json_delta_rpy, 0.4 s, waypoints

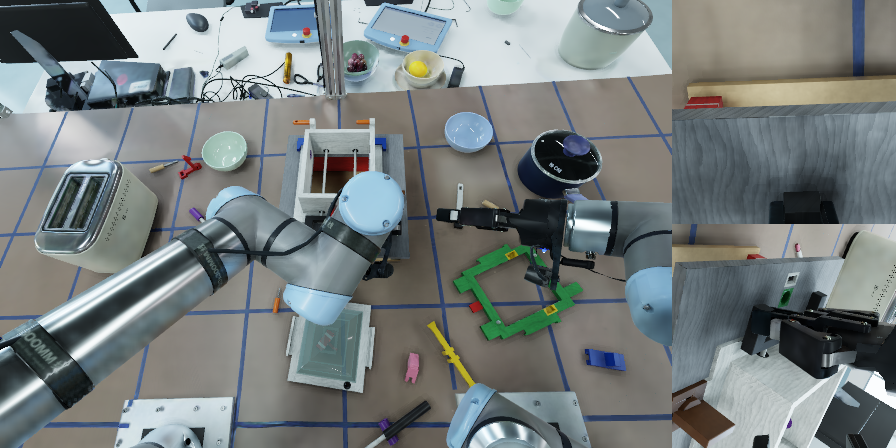R 420 -200 286, 34 83 -44, -29 54 79, 38. L 444 -61 174, 29 -2 -96, 7 100 -1, 18. Camera 182 -28 795, 41 4 -91, -2 -100 -6

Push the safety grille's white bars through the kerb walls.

{"right": {"grip": 0.43}, "left": {"position": {"x": 5.8, "y": -0.7, "z": 0.2}, "rotation": {"roll": 0.0, "pitch": 0.2, "yaw": 0.0}, "grip": 0.00}}
